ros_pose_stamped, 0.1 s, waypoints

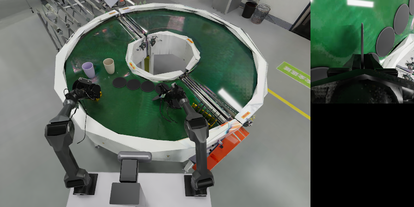R 543 -113 87, 49 42 -76, 57 51 65, 4. L 529 351 126, 67 -7 -74, 21 97 10, 17. Camera -147 -47 1011, 56 -2 -83, 1 -100 3
right_pose: {position: {x: 0.5433, y: -0.1130, z: 0.0871}, orientation: {x: 0.387, y: 0.856, z: 0.311, w: 0.146}}
right_gripper: {position: 0.0045}
left_pose: {position: {x: 0.5287, y: 0.3514, z: 0.1258}, orientation: {x: 0.119, y: 0.925, z: 0.008, w: 0.360}}
left_gripper: {position: 0.0167}

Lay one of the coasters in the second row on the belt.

right_pose: {position: {x: 0.5554, y: -0.1092, z: 0.0907}, orientation: {x: 0.395, y: 0.835, z: 0.346, w: 0.165}}
right_gripper: {position: 0.0000}
left_pose: {position: {x: 0.5281, y: 0.3515, z: 0.1259}, orientation: {x: 0.120, y: 0.925, z: 0.007, w: 0.361}}
left_gripper: {position: 0.0157}
